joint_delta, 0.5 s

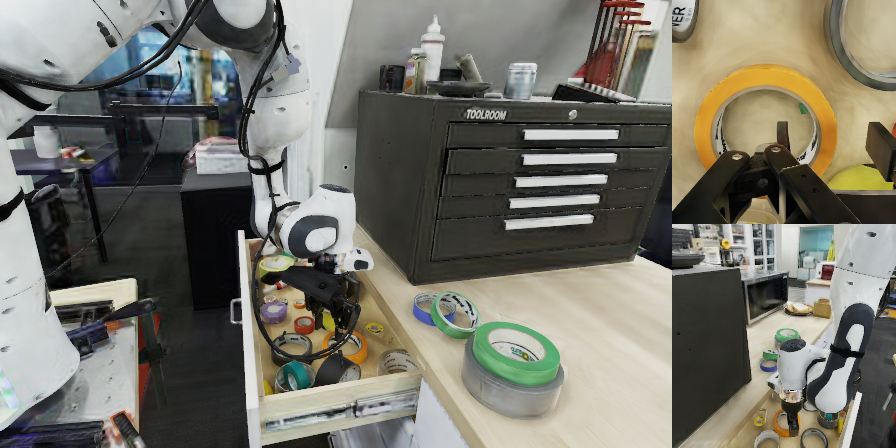R joints 11 50 1 -120 -3 169 -12, 517 110 -108, -2 1 -100, -42 91 1, 52. Camera 186 -539 439, 43 83 -36, 89 -45 4

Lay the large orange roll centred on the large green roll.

R503544497537500517502501
